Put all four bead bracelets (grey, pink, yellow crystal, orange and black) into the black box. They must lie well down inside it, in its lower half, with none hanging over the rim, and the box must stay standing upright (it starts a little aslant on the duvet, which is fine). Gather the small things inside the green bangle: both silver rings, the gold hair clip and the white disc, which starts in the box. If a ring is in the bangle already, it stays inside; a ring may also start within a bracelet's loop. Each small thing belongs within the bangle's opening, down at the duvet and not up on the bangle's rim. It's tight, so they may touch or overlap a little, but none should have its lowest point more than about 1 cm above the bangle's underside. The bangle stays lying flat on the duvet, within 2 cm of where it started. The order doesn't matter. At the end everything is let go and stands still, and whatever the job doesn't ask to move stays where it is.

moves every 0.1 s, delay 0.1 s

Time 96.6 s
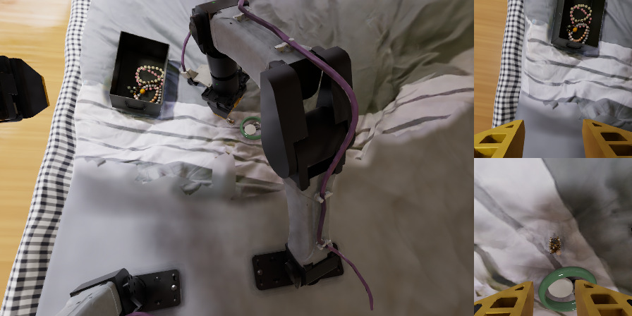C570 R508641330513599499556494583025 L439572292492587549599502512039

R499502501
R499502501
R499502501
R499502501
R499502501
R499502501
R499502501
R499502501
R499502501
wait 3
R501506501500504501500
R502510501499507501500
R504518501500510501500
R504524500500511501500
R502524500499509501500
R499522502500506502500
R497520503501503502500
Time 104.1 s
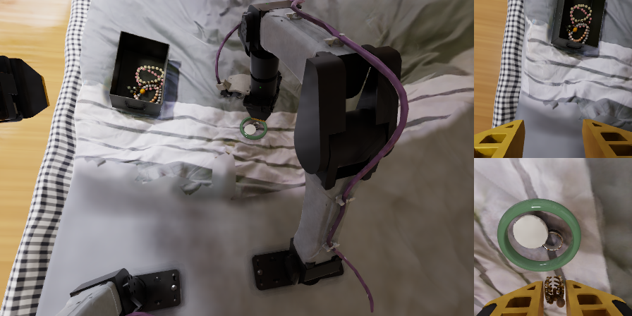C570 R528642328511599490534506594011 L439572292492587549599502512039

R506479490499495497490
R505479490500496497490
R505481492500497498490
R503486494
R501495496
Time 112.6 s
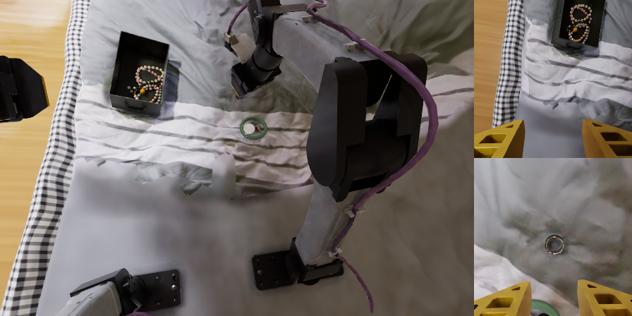C570 R518638347484595526584499555028 L439572292492587549599502512039

R501503499
R501502500
R501502499
R501502499
R501502499
R501502500
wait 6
R499507501501500499500
R497512503503500499500
R496520505504500499500
R495522507504500498500
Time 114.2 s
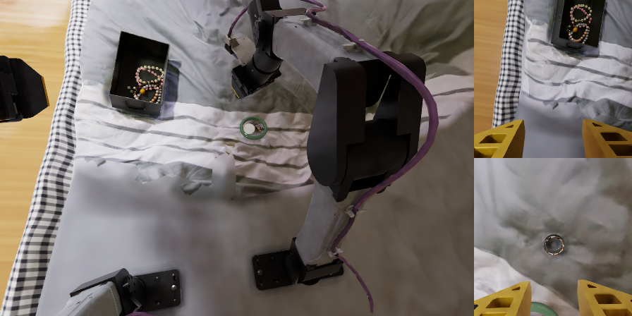C570 R518640347484595526584499555028 L439572292492587549599502512039

R496518509504501498500
R495518510503501498500
R495521507
R495522504
R495521502
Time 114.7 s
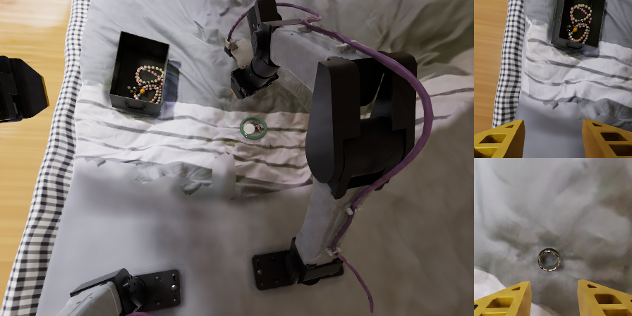C570 R518644350483594530584498554028 L439572292492587549599502512039

R496517501
R496516502
R496518501
R496520501
R496518500499500497500
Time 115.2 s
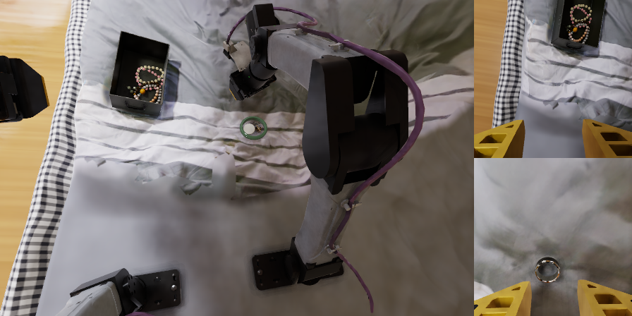C570 R517647351483594530584497554028 L439572292492587549599502512039

R497515499499500497500
R497512499
R497511499
R497511498499500497500
R497511498499501497500
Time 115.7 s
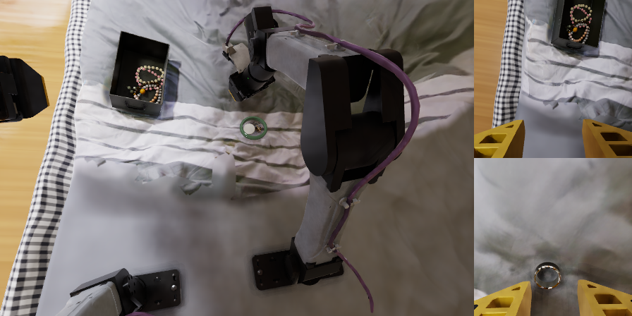C570 R517649351483594530584497554028 L439572292492587549599502512039

R498510498
R500507499
R502503501
R502500501
hold
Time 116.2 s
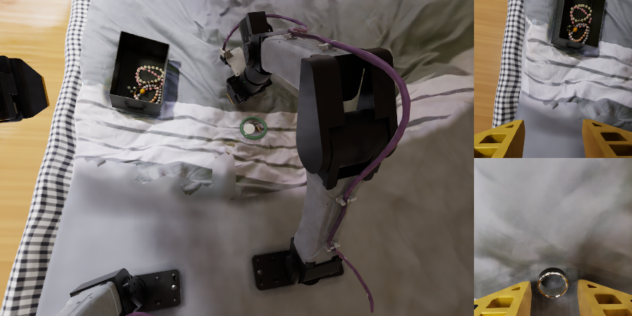C570 R516651350486594530584496554028 L439572292492587549599502512039

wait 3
R499502500
R498504501
R498505501
R498506501
R498504500
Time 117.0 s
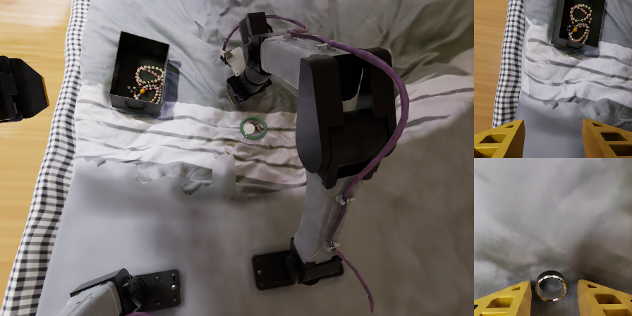C570 R516652351486594530584496554028 L439572292492587549599502512039

R498503500
R498503500
R498503500
R498503500499499500484
R498503500499499500484
R498502500499499500492
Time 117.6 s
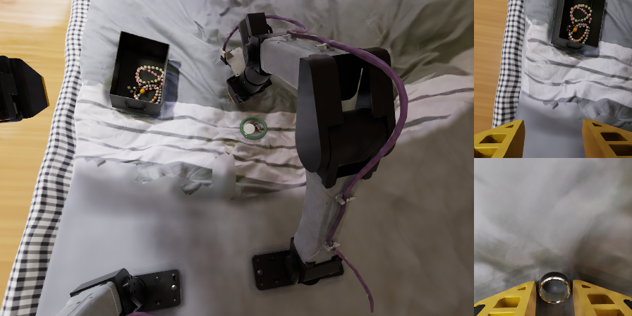C570 R516652351487594530585495553021 L439572292492587549599502512039

R498502499499499501493
R498502499499499501493
R498502499499499501493
R498502499
R498502499
R498502499
R498502499
R498502499
R498502499
R498502499
R498502499
R498496498
R499491498
R500477495496495500490
R501463493494491499490
R505458484491486498504
R509462472488482497500
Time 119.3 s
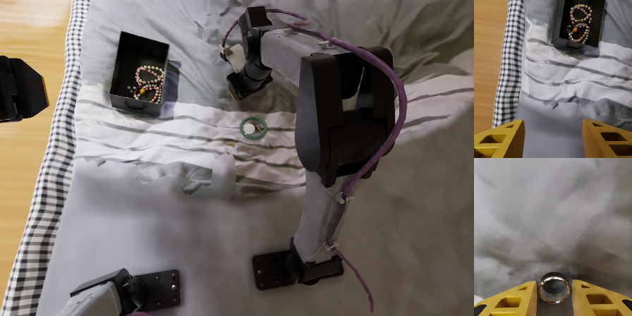C570 R516648352487595528583495556020 L439572292492587549599502512039

R518473450484477495490
R523477437481474493490
R525474436483474493504
R526471438486476494500
R522469451490481495490
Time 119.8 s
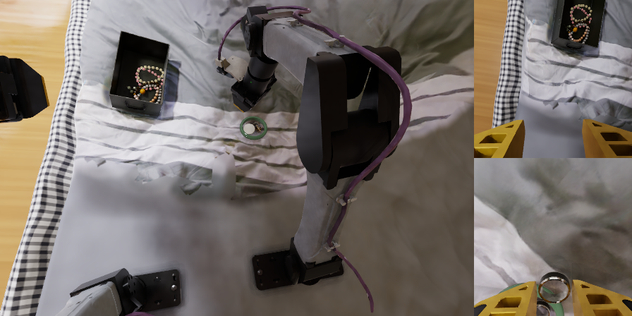C570 R519646337490599506564502576021 L439572292492587549599502512039

R519471463494486496490
R516475476497491497490
R514478481498495498490
R512478486499497498490
R511477488499498499504
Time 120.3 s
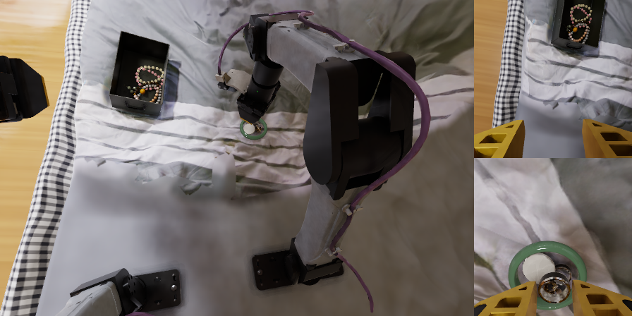C570 R522644329492600498553506585021 L439572292492587549599502512039

R510477488500499499490
R510477489500499499493
R509479490500500499493
R506485493500500499493
R503493495
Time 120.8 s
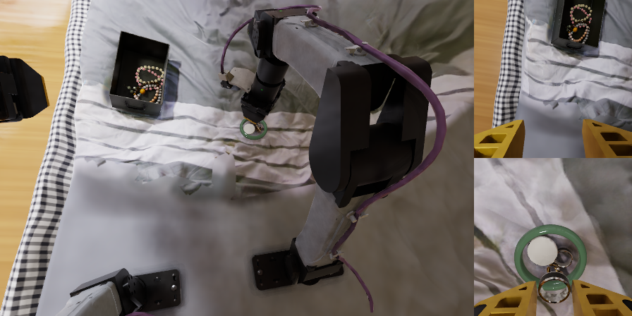C570 R524640327493600499552505585021 L439572292492587549599502512039

R501499497
hold
hold
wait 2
R500505498
R500509495
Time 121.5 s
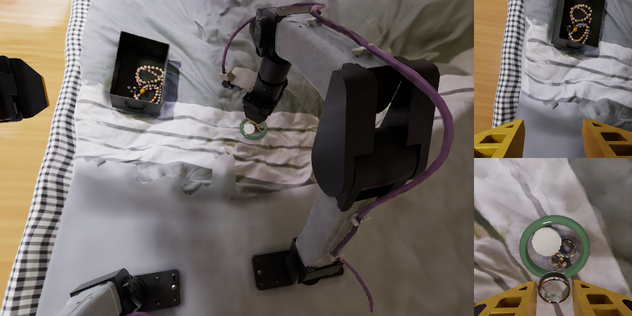C570 R525639326494600497552506585021 L439572292492587549599502512039

R500513493501501501490
R498513498504501502490
R497511503506501502490
R496507509507501502504
R495506511507501502490
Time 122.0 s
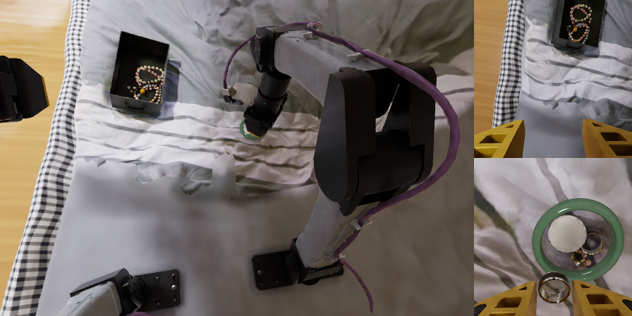C570 R526644319495600492552509585021 L439572292492587549599502512039

R495506511507501502493
R496507509506501502493
R496505509506501502493
R495505510506501502490
R495505510506501502490
